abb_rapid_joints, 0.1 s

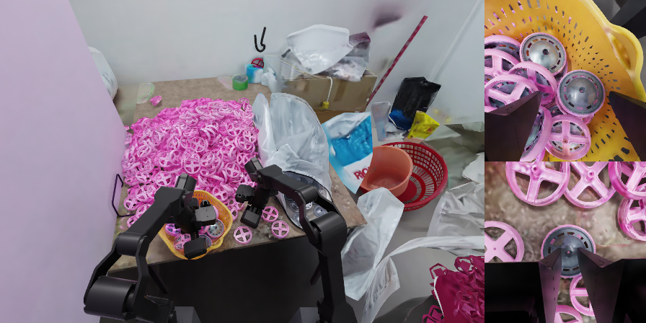R joints 26 122 90 -50 -7 -42, 379 -27 31, 7 17 -98, 93 -38 0, 17. L joints -8 84 56 -55 14 66, 255 153 86, 8 -26 -96, -97 -26 -1, 74. Camera -124 31 836, 69 -1 -72, 0 -100 2
T_ROB_R: MoveAbsJ [25.6,121.9,89.7,-50.2,-7.0,-41.7], vmax, fine, tool0;
T_ROB_R: g_MoveTo 17.2;
T_ROB_L: MoveAbsJ [-8.2,83.9,55.5,-54.8,14.4,66.3], vmax, fine, tool0;
T_ROB_L: g_MoveTo 73.6;

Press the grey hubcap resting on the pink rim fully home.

T_ROB_R: MoveAbsJ [25.2,118.8,94.7,-58.2,-6.7,-38.7], vmax, fine, tool0;
T_ROB_R: g_MoveTo 58.2;
T_ROB_L: MoveAbsJ [-11.4,84.5,65.9,-65.6,11.0,63.6], vmax, fine, tool0;
T_ROB_L: g_MoveTo 75.8;
